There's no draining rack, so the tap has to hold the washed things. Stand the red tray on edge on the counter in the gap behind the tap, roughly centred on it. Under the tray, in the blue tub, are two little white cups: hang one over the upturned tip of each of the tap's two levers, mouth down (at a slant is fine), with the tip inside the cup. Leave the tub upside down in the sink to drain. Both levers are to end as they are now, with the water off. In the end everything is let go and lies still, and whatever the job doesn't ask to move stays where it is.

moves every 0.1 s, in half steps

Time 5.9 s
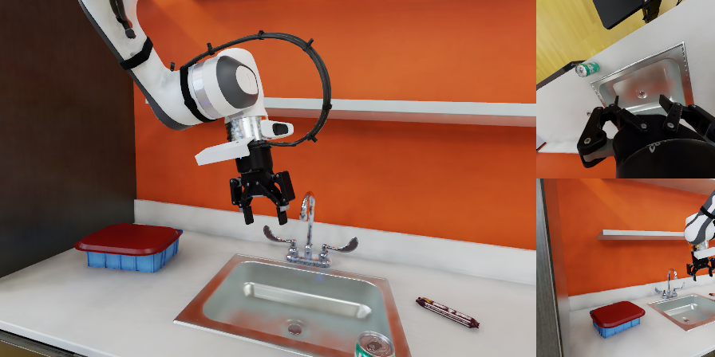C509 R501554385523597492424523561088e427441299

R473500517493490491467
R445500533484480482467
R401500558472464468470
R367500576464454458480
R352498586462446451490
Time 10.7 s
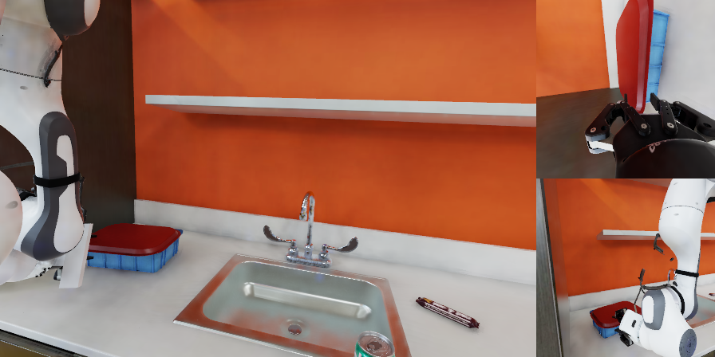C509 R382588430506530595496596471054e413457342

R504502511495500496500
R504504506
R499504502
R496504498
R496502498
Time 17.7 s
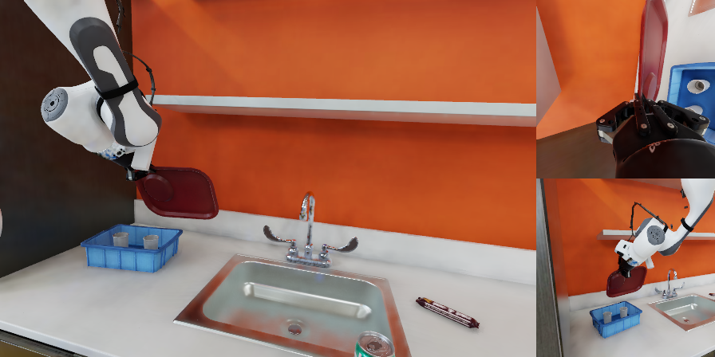C509 R415537462519549585494587451008e422445319

R636540613467504516492
R635544610471502516492
R632552607477502512492
R632558603483502510492
R635558597488502508492
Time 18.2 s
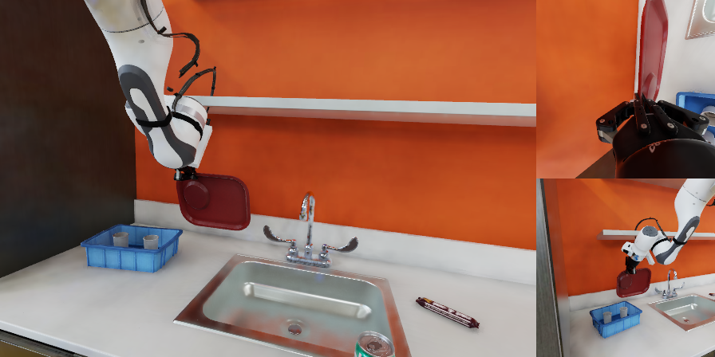C509 R442545480520565574485576437008e434454336

R636556589491502507492
R642548570492502508492
R647540552493500506492
R655528523495500507492
R663522500494500504492
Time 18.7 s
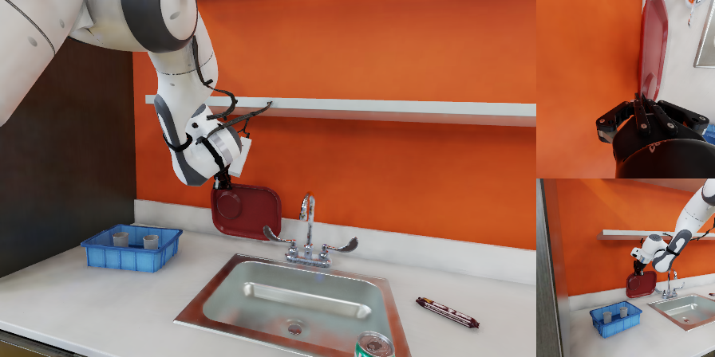C509 R471554489519570569482571432008e449466344

R667514482496500505492
R665510471496500505492
R663506466
R660504462
R656502462
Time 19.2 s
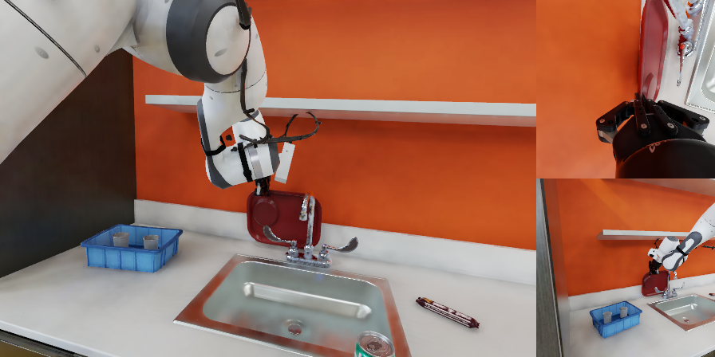C509 R504557482519572567481570431008e468473337

R651502463
R623502472
R598502479
R554510491503500503492
R520516498506498502492
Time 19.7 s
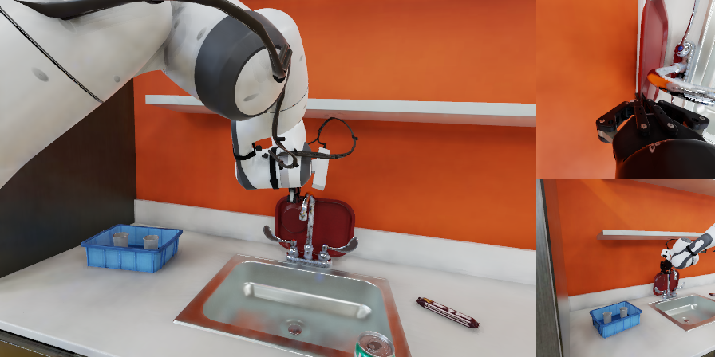C509 R527559475520572567481570431008e480480330

R497510503
R489502506
R489502504
R489502504
R489502504
R489502504
R490502502
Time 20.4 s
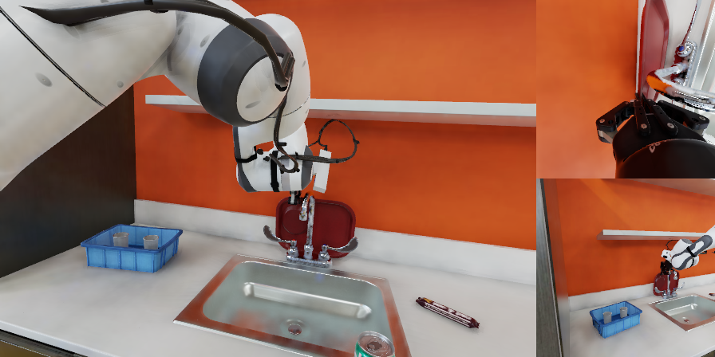C509 R527560476519571568481571432008e481481331

R493502501
R494502498
R497502497
R500502496
R500502496
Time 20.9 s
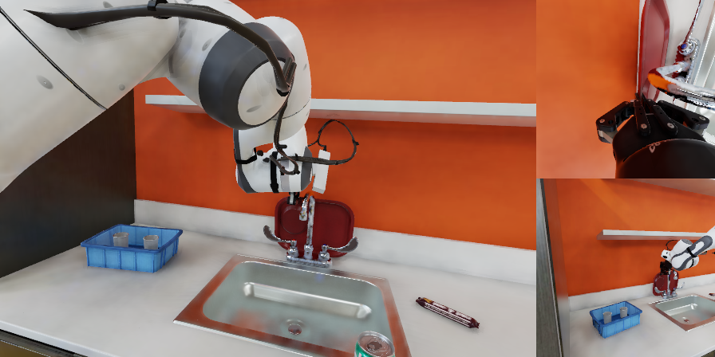C509 R526560476518570569481571432008e481482330

R500502496
R500502496
R500502496
R500502496497502501540
R500502496497502501540
R500502496497502501540
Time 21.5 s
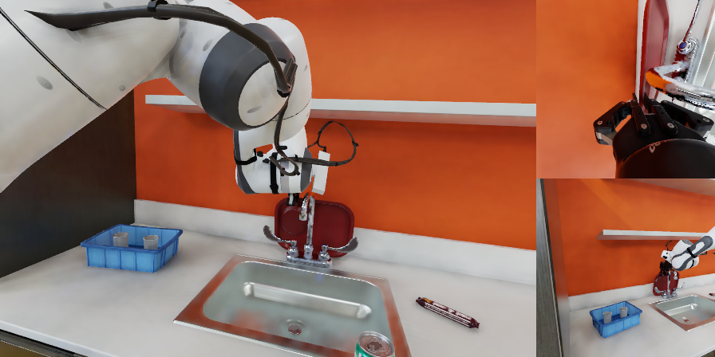C509 R526561476518570569481571432023e481482330

R503496497500502500540
R504490500500502500537
R504490500501502498528
R504490502501502498519
R504490502501502498509
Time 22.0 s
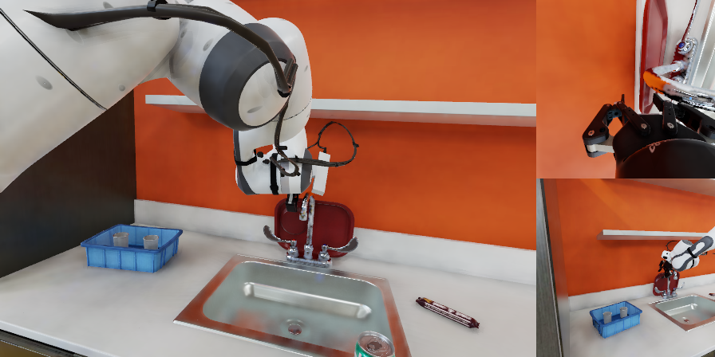C509 R526561475518571569481571432066e481482330

R504490502
R504492502
R502496501
hold
hold
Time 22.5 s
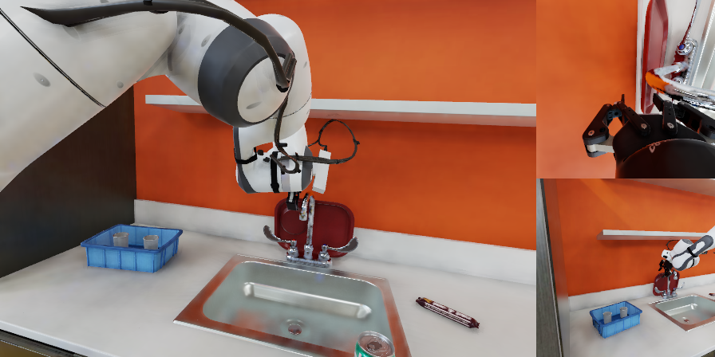C509 R527560475519570569481571432065e481481330

R497502501
R497502503
R485478485
R474458465
R451444437495510507500
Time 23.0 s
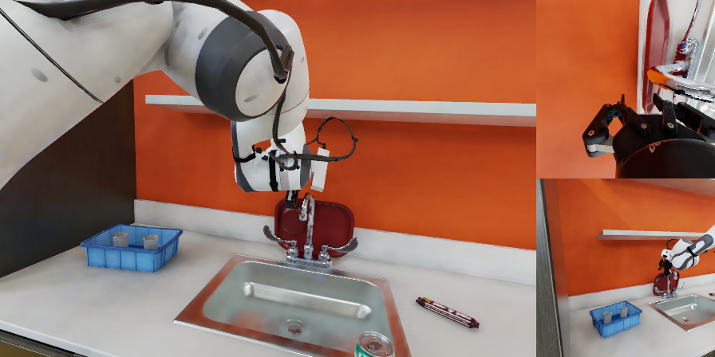C509 R526558475519570569481572433065e480480330

R433438412492518514500
R415464405484540528500
R403494402476558540500
R398522404471570548500
R396532407467576551500
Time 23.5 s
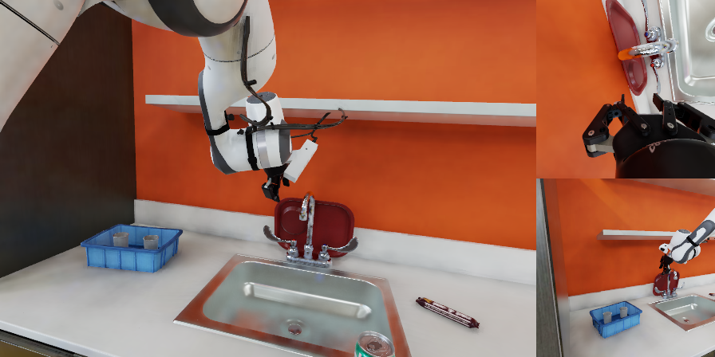C509 R511552463522579558448560438065e466462325

R397534410468578554500
R401534412468578554500
R401538412468576554500
R398542413467576556500
R393544415468574558500
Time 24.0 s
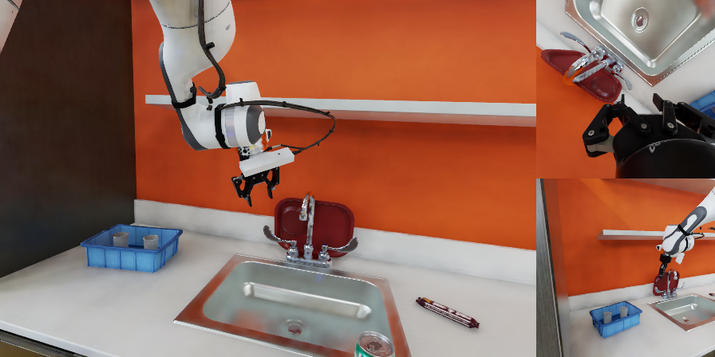C509 R495557450515593533409526469065e454454324

R388544415469572561500
R383544417469570561500
R379544417471568564500
R375544427469568563500
R373542435469566563500
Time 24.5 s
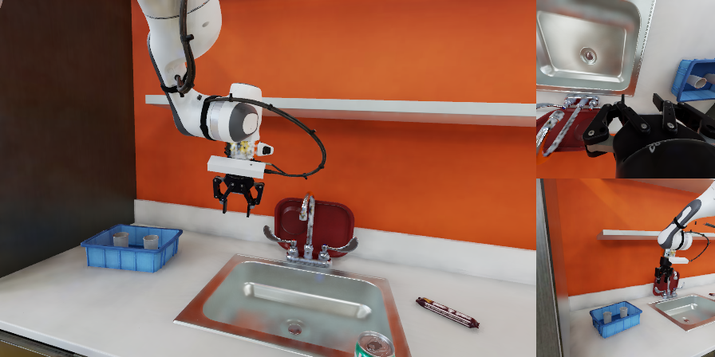C509 R477564437491598515402489516065e450452323

R372540454466566559500
R369536470462566558500
R364536496459566554500
R361536519457566555500
R362536547453566554500
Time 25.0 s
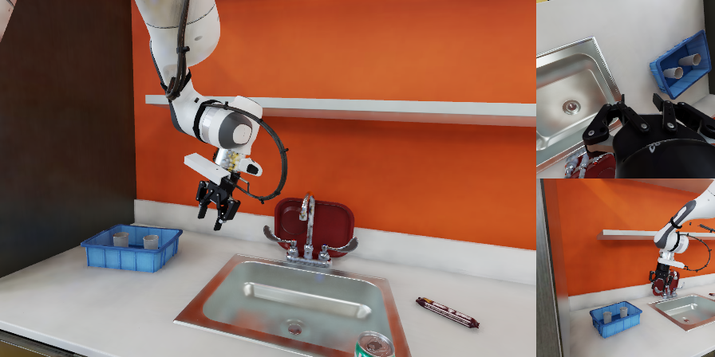C509 R458570433468595504427473562065e451454327

R365536566448566554500
R368536580447566553500
R368534589445566552500
R373534589445564552500
R375530588447562551500
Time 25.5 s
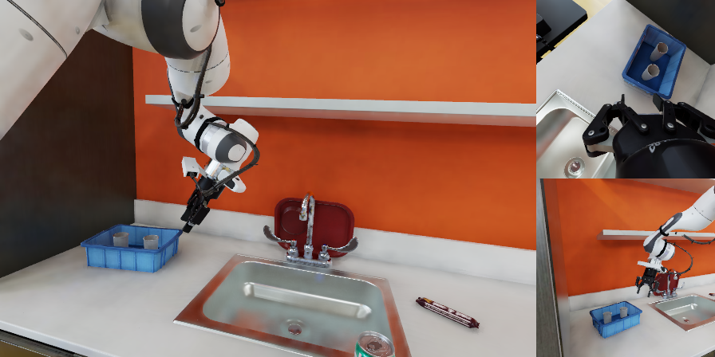C509 R438576445446584496470485594065e456466341

R394524574456550546500
R411516560463540541500
R438506539478522532500
R457496523487510525500
R468488513494502519500
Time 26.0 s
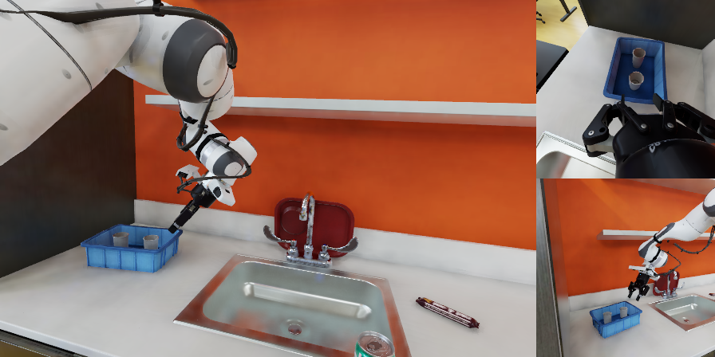C509 R428581454435576497494499600065e458476349

R472486505497498518500
R471486503497496516500
R470488500497494516500
R475494502499496513500
R481498503502496510500
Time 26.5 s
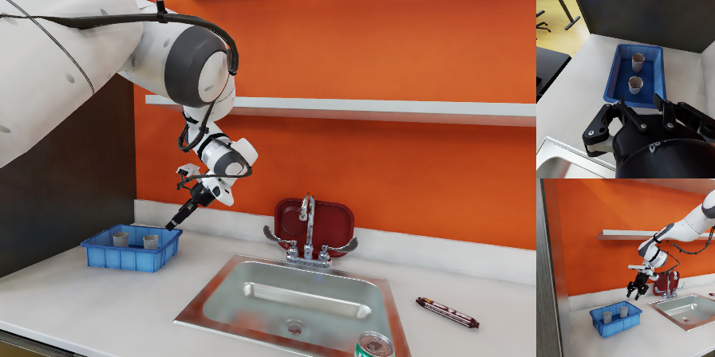C509 R426579454431572495494501600065e458477350

R490500502502496505500
R496498500
hold
R503496499
R503498499
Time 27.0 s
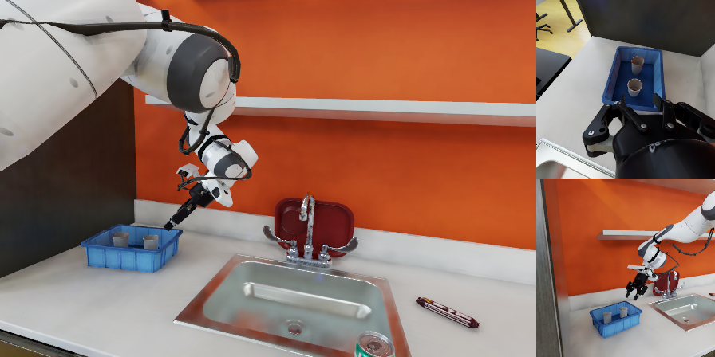C509 R424579455429571495493500600065e459479351

hold
R502500496
R502500496
R502500496
R502500496
R502500496
R502500496
R502500496
R502500496
R502500496
R502500496
R502500496
R478524495
R455550494
R437568495
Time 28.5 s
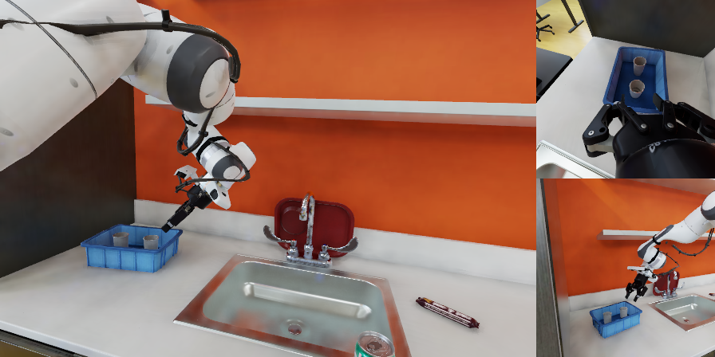C509 R422581453429570493492501600065e459479351

R428582501
R429580509
R434576511
R457552514504504500500
R476534516504504500500
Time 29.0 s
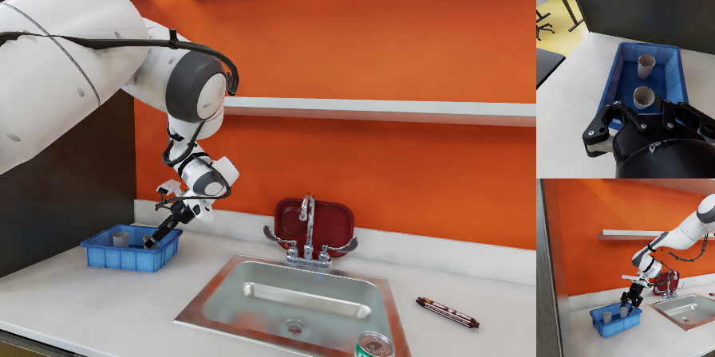C509 R411593451430571492491502600065e457482354

R490518518504504500500
R497510518504506500500
R497508518504506500500
R497508518504504500500
R494508515
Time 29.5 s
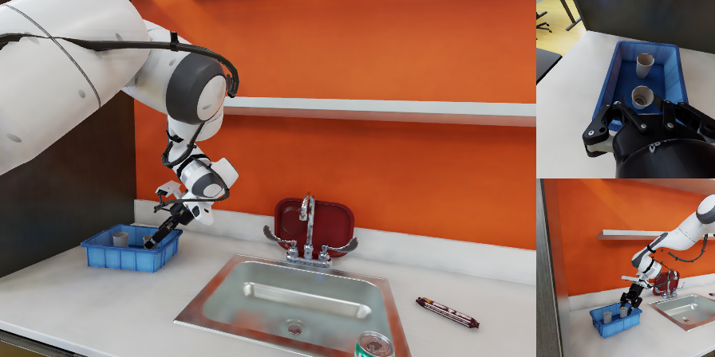C509 R411594452430571494492501600065e457482355

R493508510
R494506508
R498504506
hold
R503500503
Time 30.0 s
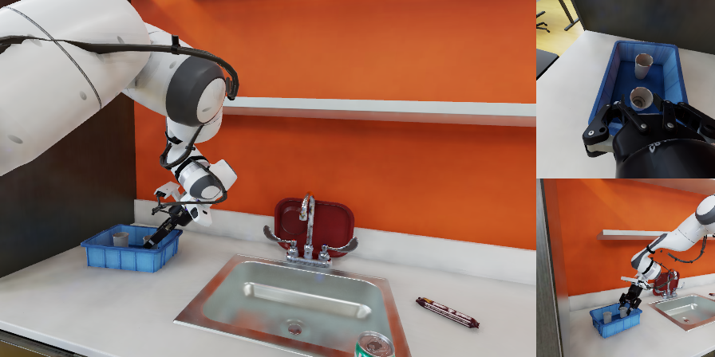C509 R409595453429571495493500600065e456483355

R504500502
hold
hold
hold
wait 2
R500498500500500500460
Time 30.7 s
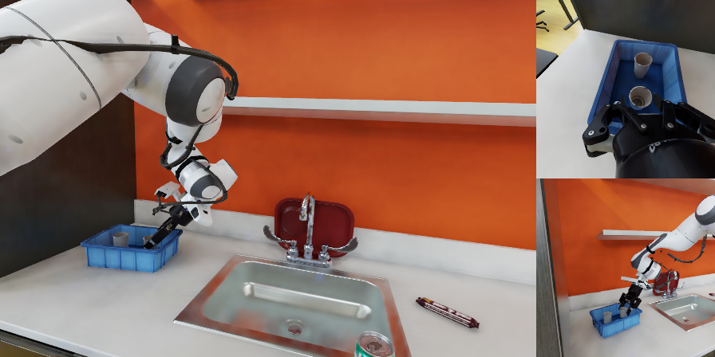C509 R410595453430571495493500600065e456483355

R500498500500500500460
R501498498500500500460
R501500498500500500460
R501500498500500500460
R499500497500500500460
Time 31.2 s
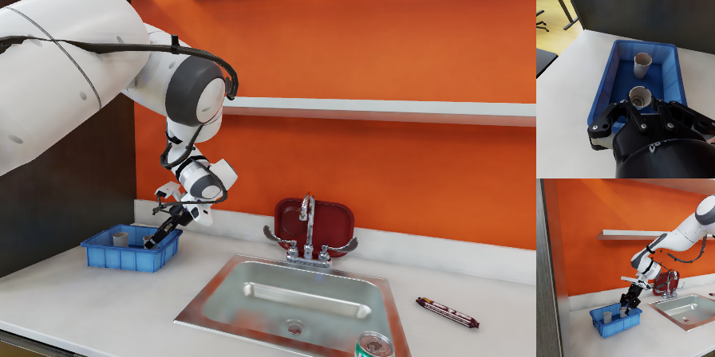C509 R410595453430571495493500600044e456482355

R499500497500500500460
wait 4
R499468497
R501436498
R504392495500500496490
R507354490499500491490
R528378471498500464490
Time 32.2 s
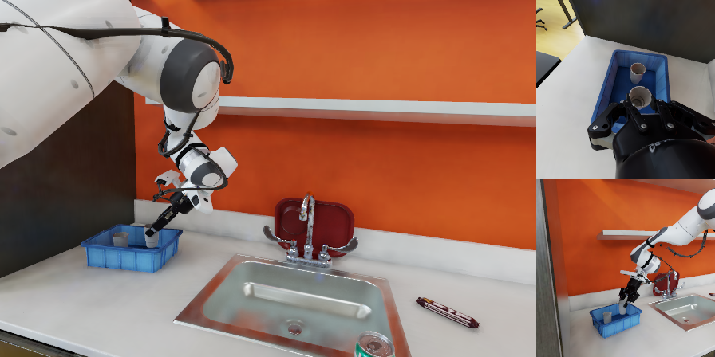C509 R410583456431572497493497600044e453477352

R547416453498502438490
R562462433498502414490
R570490428501504400490
R573500427505504393490
R577500428506504394490
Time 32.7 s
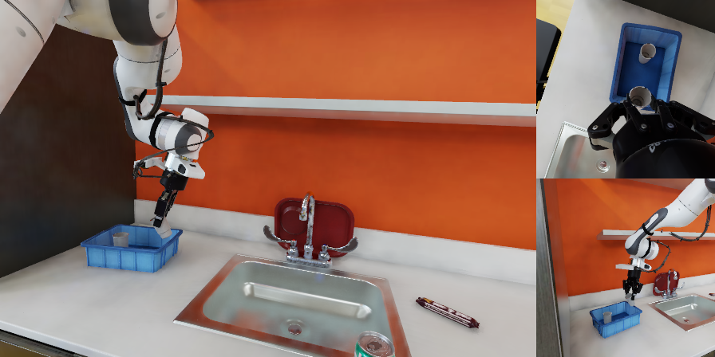C509 R420577448474597497491501600044e439460343

R584512425509506397490
R591526426511506403490
R601554422512504412490
R605578417511502418490
R598588424510502430490
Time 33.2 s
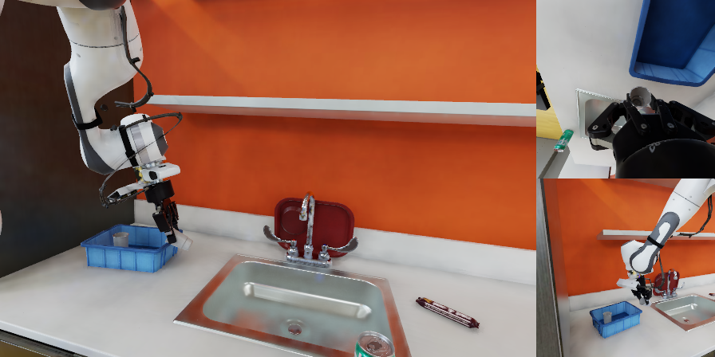C509 R438585435534594499493503600044e427455339

R585590434512500442490
R554580460509500463490
R529572482508498477490
R511564500507498488490
R502562510507498494490
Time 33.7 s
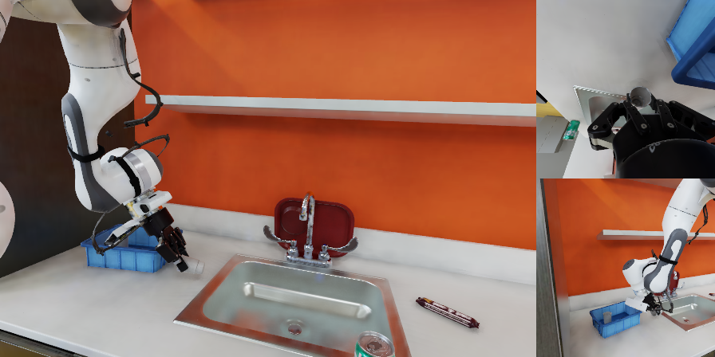C509 R448599426554584500494503600044e425458344

R498546514508498497490
R497530516507498499490
R498514521507498499490
R498506521507496499490
R497506518507496499490
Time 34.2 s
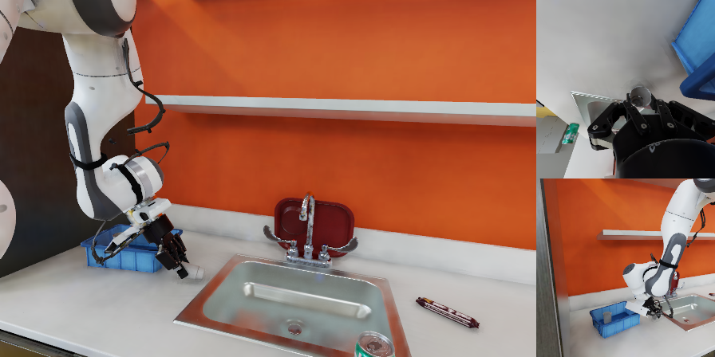C509 R448602426554584501494502600044e425460346

R496508515505496498490
R497508512
R496508509
R498506506
R498504504
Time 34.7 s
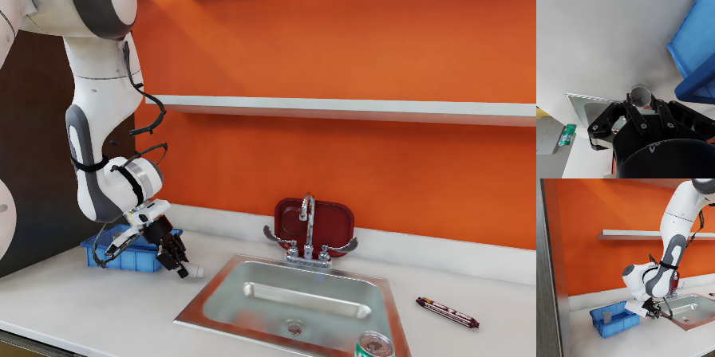C509 R448603427555584504493500600044e425461347

hold
hold
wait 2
R501502498499500502520
R501502498499500502520
R501502498499500502520
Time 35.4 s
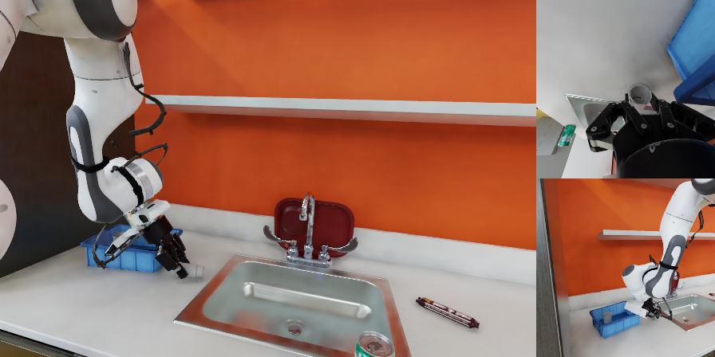C509 R448604428554584504493500600055e425461347

R501500498500500500513
R503496499
R502494501
R502494501
R503494499
R503494499
R501494498
R501494498
R501494498
R502496496498500514500
R503496497498500530500
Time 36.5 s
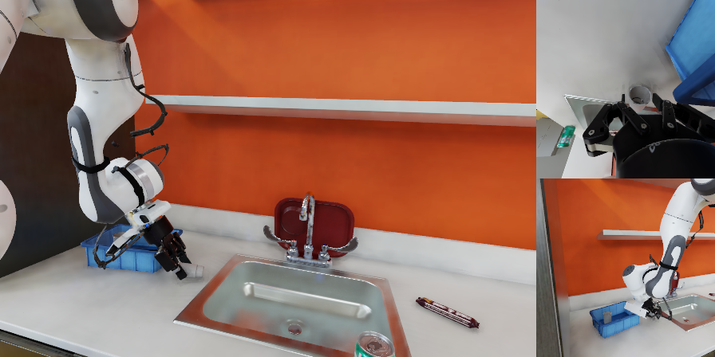C509 R448604428553585504493500600063e426461347

R504498495496500555500
R507498490493500573500
R507496488492498584500
R507494490494496589500
R499496491496496590500
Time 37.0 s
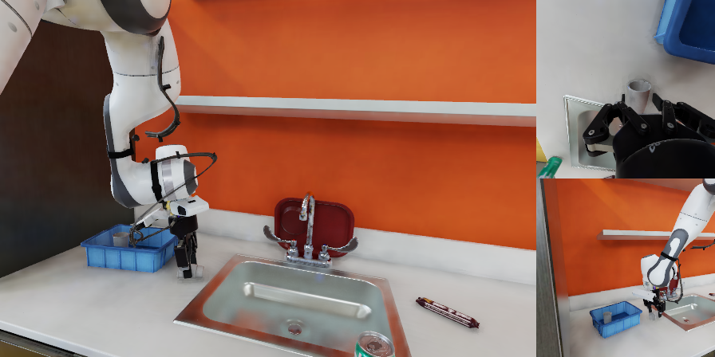C509 R450603428509600500495501600063e441460342

R492500494495496592500
R487506499495494592500
R482508507494494595500
R478508517496496596500
R477506523498496597500
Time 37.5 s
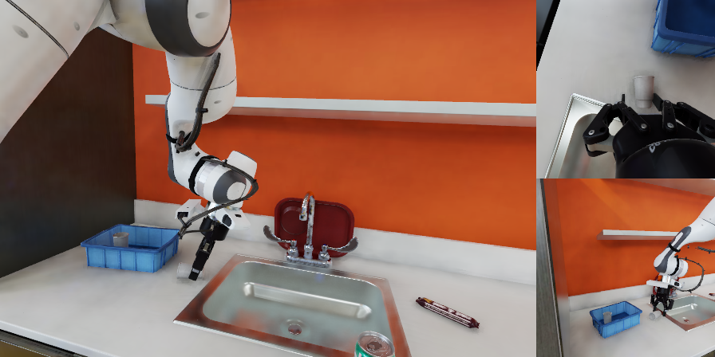C509 R453603424458591496495502600063e462467337

R476504525499498582500
R476502526500498570500
R473498528503498549500
R470492524504496532500
R471488522502496520500
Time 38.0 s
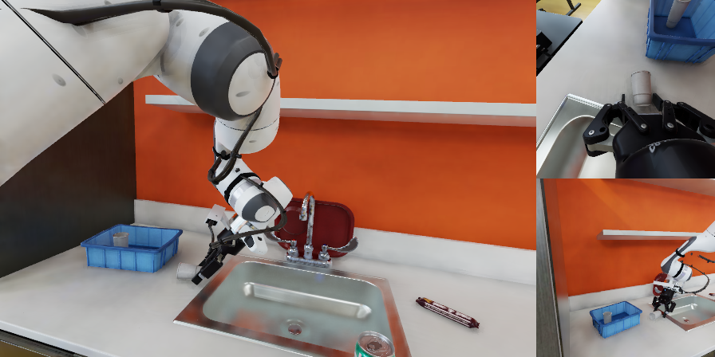C509 R453605426434575496494501600063e476481337

R472482514500496515500
R476482509501498513500
R480486507500498511500
R484492506501498509500
R489498504499498506500
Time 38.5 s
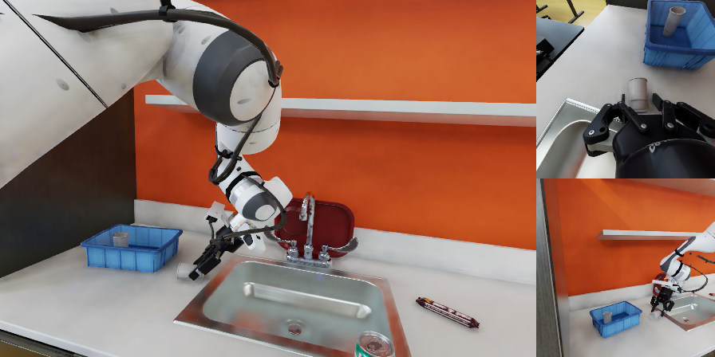C509 R451603428430571495493500600063e476482337

R493502501
R497502501
hold
hold
hold
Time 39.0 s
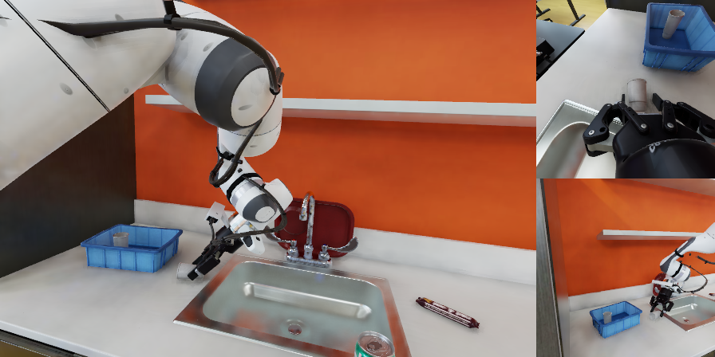C509 R450603428429570495493500600063e477483338

hold
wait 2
R502500496501500498460
R502500496501500498460
R502500496501500498460
R502500496501500498460
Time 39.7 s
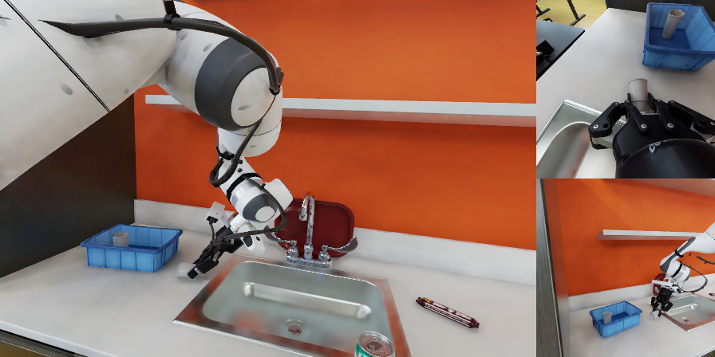C509 R450603428429570495493500600040e477483338

R501500498501500498460
R501500498501500498461
R501500498501500498461
R501500498501500498461
hold
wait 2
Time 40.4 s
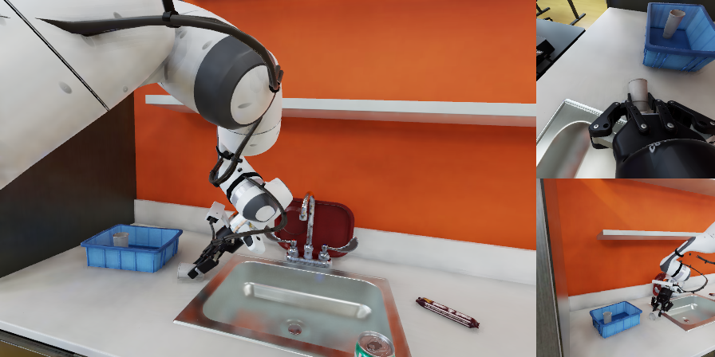C509 R450603428429570495493500600039e476482338

hold
R502468501504494495490
R506436501508488491490
R513406506518472479490
R517384507524456469490
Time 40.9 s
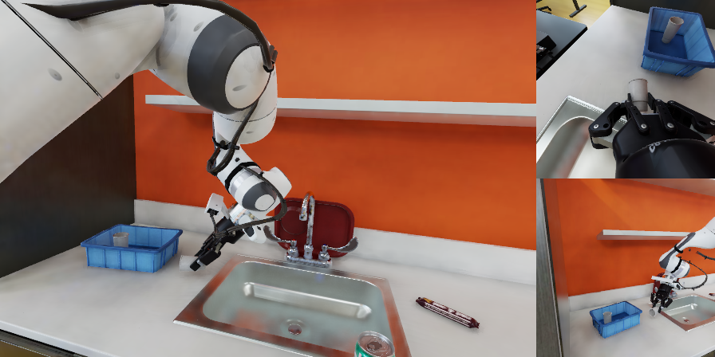C509 R451595430433574495486494599039e473477337

R524396510532440457490
R531418513535430450490
R534440517536424446490
R538454523539422445490
R542462529542422444490
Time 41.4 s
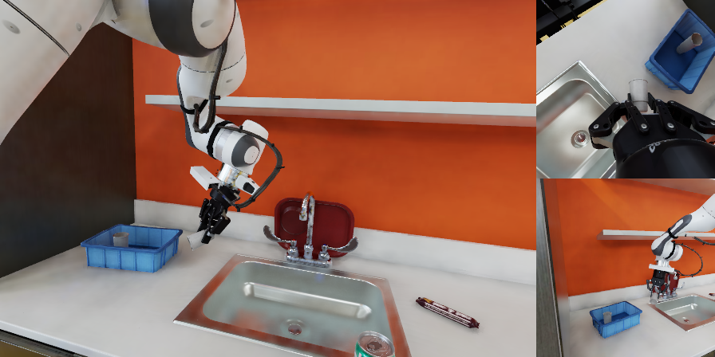C509 R456580435462592493442482580039e461464334

R543462532542424444490
R545460532543424445490
R542456533543422445490
R546458535543422445490
R549460538542422444490
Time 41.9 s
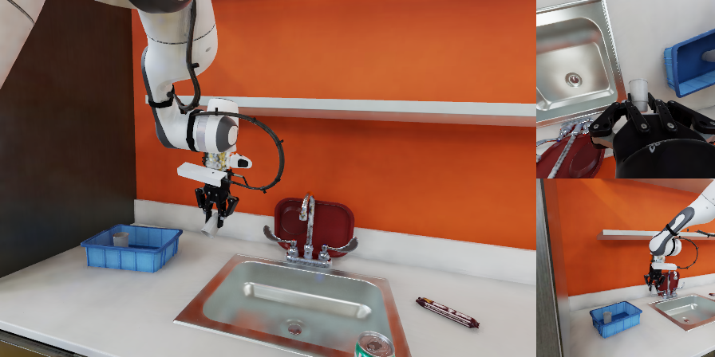C509 R463572444495599512408491538039e452456330

R557468549542422444490
R571476559542422444490
R586490574543422445490
R597502589543422446490
R600514602542422448490
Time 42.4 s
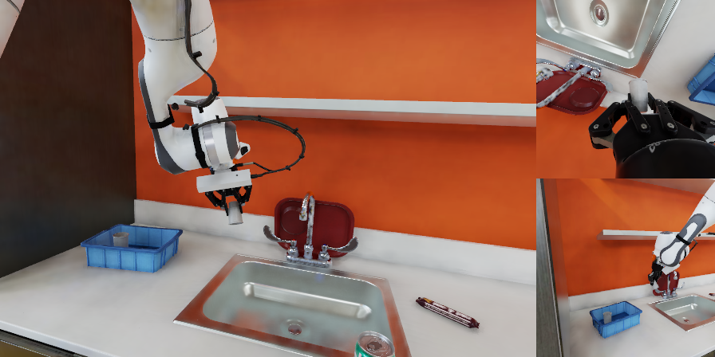C509 R479566455519589543403524493039e451455328

R599528614540424452490
R583534610532434461490
R567538603526446470490
R540534580517464481490
R518528560511478490490
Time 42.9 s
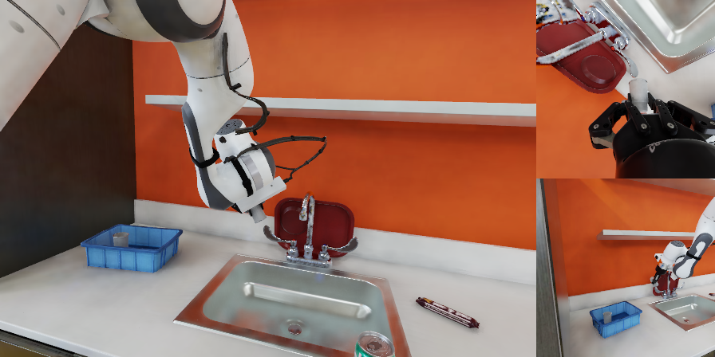C509 R493568467519575564417547469039e460465336

R503522543504488495490
R497518532503492497490
R498516525503494499490
R500518520
R502520516
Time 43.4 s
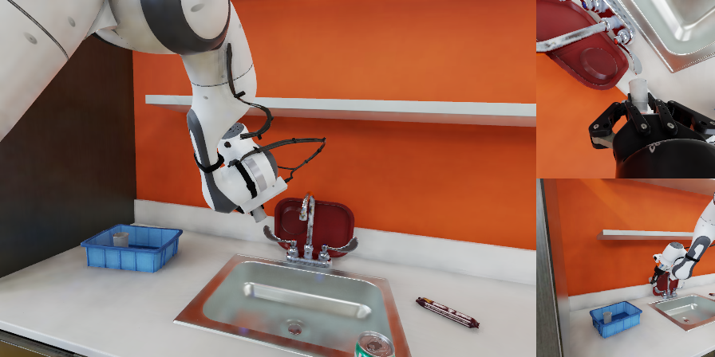C509 R493569470519574565420550467039e461467339

R502516512
R499510508
R498502504
R498496499
R499492497
